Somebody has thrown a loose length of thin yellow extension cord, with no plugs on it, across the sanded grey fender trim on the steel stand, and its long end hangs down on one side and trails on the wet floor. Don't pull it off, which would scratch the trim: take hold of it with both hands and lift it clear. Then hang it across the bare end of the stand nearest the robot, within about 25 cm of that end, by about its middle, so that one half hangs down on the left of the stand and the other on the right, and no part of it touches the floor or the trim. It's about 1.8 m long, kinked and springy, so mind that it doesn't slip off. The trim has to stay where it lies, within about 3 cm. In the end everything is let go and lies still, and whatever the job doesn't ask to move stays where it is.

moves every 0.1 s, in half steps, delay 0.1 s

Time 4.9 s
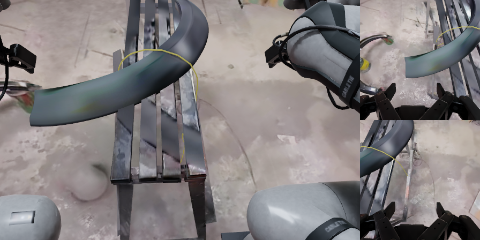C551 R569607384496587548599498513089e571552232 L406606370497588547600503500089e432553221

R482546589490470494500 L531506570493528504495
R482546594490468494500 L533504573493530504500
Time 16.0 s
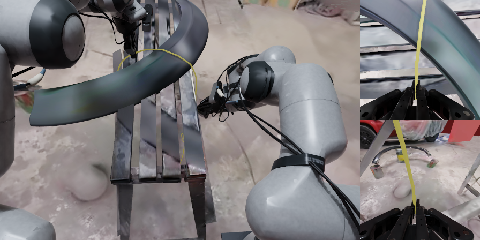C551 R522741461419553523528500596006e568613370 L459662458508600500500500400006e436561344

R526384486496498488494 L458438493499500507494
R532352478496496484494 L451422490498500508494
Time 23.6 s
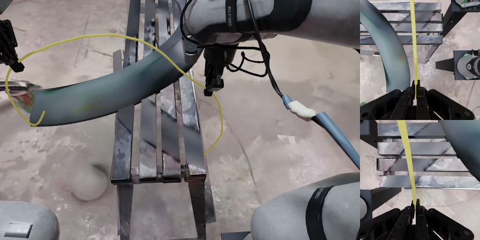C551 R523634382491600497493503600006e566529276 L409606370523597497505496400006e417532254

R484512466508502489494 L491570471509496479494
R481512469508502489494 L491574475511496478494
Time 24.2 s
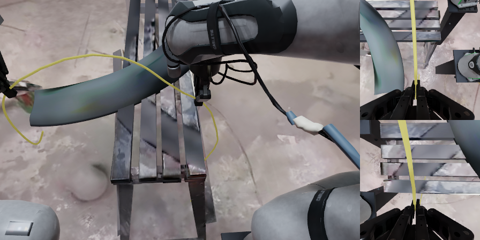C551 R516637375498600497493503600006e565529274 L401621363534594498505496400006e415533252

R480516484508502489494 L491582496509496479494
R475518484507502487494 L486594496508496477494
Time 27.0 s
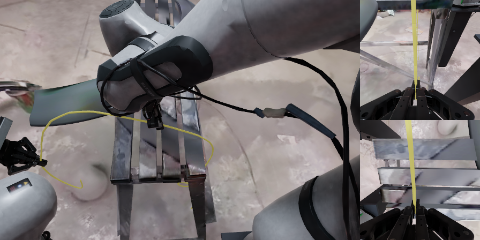C551 R489652365519598499493502600006e552529292 L394698359575566504505500400006e387548318

R478510505504502491494 L517590498500498496494e411570500
R476512506504502491494 L520598499499498494494
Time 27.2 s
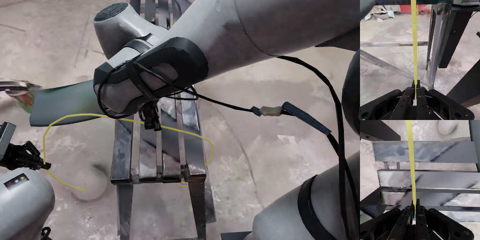C551 R488653365520598500493502600006e551529294 L395704360577564504505501400006e380552319

R482508505504502491494 L515580494
R483508502504502491494 L518584495497496495494
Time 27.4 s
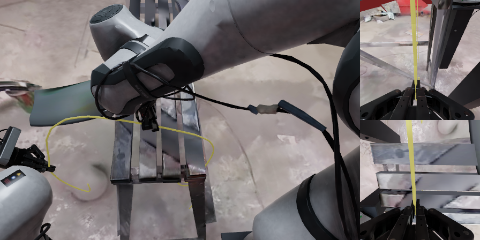C551 R486654365521598500493502600006e550529296 L397709360578562504505501400006e374557319

R483506502505502488494 L522588495498498496494e426582494
R481506503505500488494 L529596496497498495494e425592491
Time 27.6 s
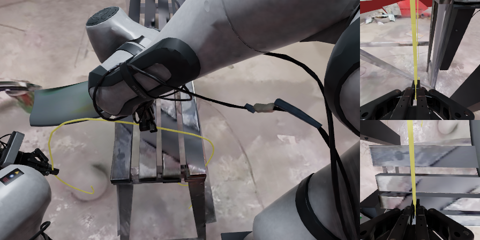C551 R485655365521598500493502600006e549529297 L398713360579561505505501400006e371561320

R486504503504500491494 L524576494496496497494
R486506503504502491494 L527580495495494496494
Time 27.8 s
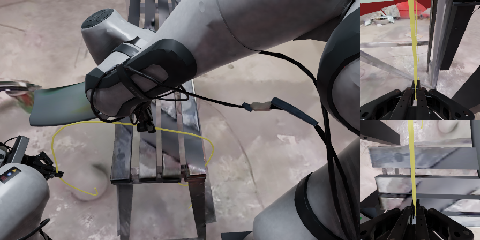C551 R484656365523597500493502600006e548530299 L400720360581559504504502400006e365568319

R488506504505502488494 L530584497494494497494e445590486
R487506505505502488494 L538592498494496497494e445602486
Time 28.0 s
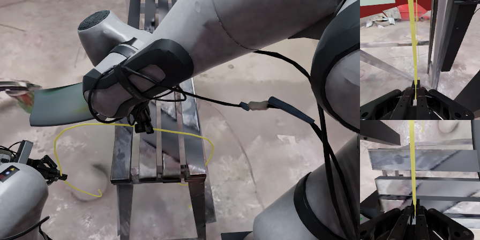C551 R483657365524597500493502600006e547530301 L402726360582557505504503400006e360575319

R488504504504500491494 L531574499494496497494
R488504504504500491494 L534576500493494495494
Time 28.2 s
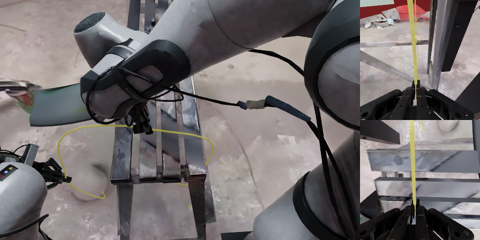C551 R482657365525597500493502600006e546531302 L405731361583556504503503400006e357581318

R488502504506502490494 L538580498491494496494e461596482
R488502504505502488494 L543588500491494496494e465606481
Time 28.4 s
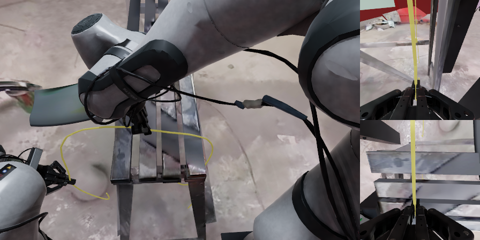C551 R481658365526597500493502600006e546531303 L407736361584553505503504400006e354588317

R490502503506502490494 L537572501492494498494
R489502506506500490494 L539576501492492498494
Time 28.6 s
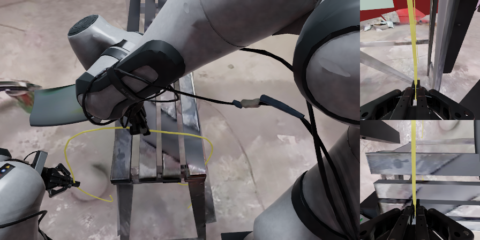C551 R480658365527596500493502600006e545531304 L409740361585553504502503400006e352592317

R491504505506500490494 L541580501491492496494e480600479
R489504506506500490494 L548586501491494496494e484610479
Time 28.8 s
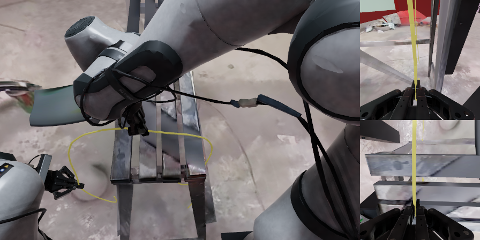C551 R479659365528596500493502600006e544532305 L412745361586551505504504400006e350599316

R491502505506502490494 L539570501492494498494
R491502505506502490494 L542574502494492497494
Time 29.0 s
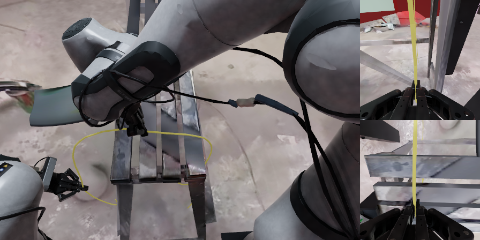C551 R478660365529596500493502600006e543532307 L415751361587549504503503400006e349608314

R491502505506502490494 L542574502492494498494e499594480
R491502505506500490494 L542574502492494498494e504592482
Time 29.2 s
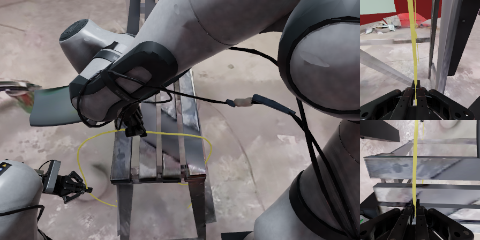C551 R477660365530595500493502600006e543533308 L418756362588547505504503400006e349615313

R492502507506500490494 L541568505492494498494
R497500506505500493494 L531550504492492498494
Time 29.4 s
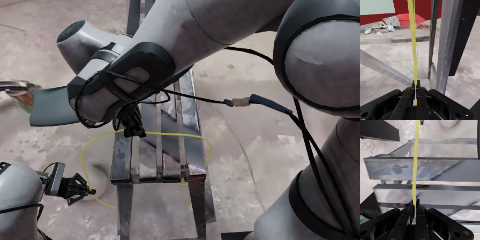C551 R477661364531595500493502600006e542533309 L420760362588547504503503400006e349619312

R497498506505502493494 L528544501491494500494
R498496505507502492494 L523536501491496500494
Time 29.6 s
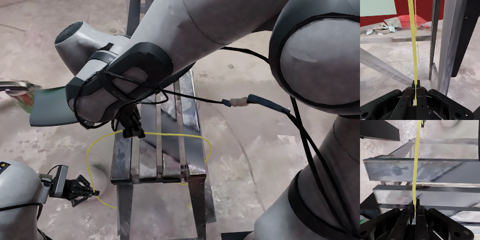C551 R476661364531595500493503600006e541534310 L423765362589545505504503400006e350626311

R498496505507502492494 L522532499491498500494e506538490
R498496505507500492494 L520528496491498500494e506534490
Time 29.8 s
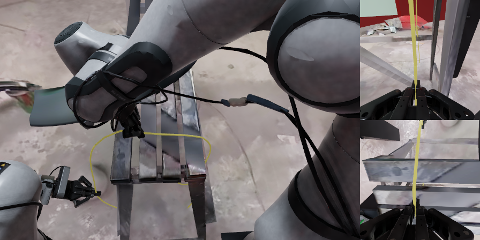C551 R476661364532595499494503600006e541534310 L424767363589544506505504400006e350629311

R498496505507500492494 L520526496491498500494
R497496506507500492494 L520522494491496500494
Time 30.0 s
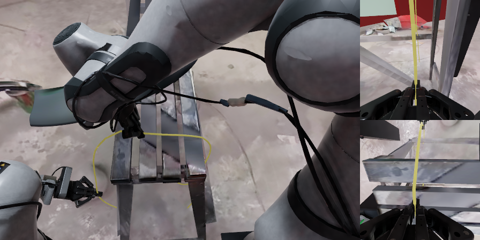C551 R476662364532595499494503600006e541534311 L425769363589544505504504400006e351631311

R497494506508500493494 L519520492491496500494
R497494506506500494494 L519518492491498500494
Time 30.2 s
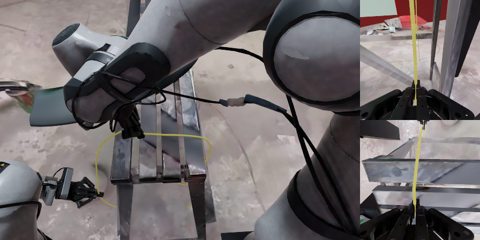C551 R476662364533594500494503600006e540534311 L426770363590544506505504400006e351633310

R497494506506500494494 L517516493491498500494
R498492508506500494494 L512512493491498500494
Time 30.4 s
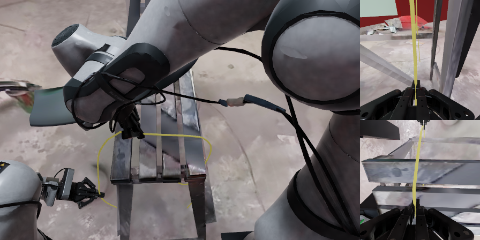C551 R476662364533594499493503600006e540534311 L426772363590544506505504400006e352635310

R498492508506500494494 L511508492491498500494
R497492506507500496494 L509504491491500500494
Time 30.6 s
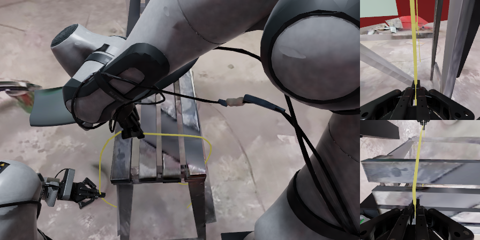C551 R476662365534594500493502600006e540535312 L427773364590543507506504400006e352636310

R497494504 L508502489491500500494
L508500489491500500494
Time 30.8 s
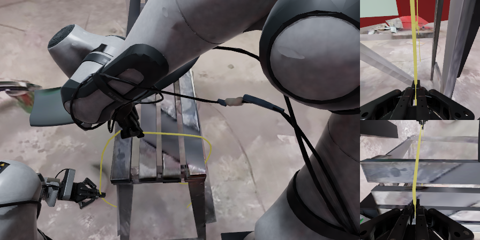C551 R475661365535594502493501600006e540535312 L427773364590543507506504400006e352636310

L509500488491500500494
L509500488492500502494
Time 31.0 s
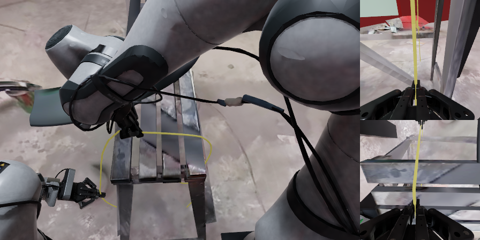C551 R475661365535594503493500600006e539535312 L427773364590543507506503400006e352636310

L508500489494500501494
L506498490
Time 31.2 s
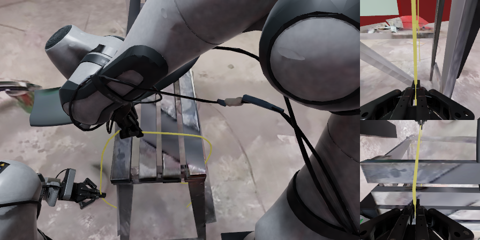C551 R475661365535594503493500600006e539535312 L428773364590543506507501400006e352637310

L502498492
L501500493
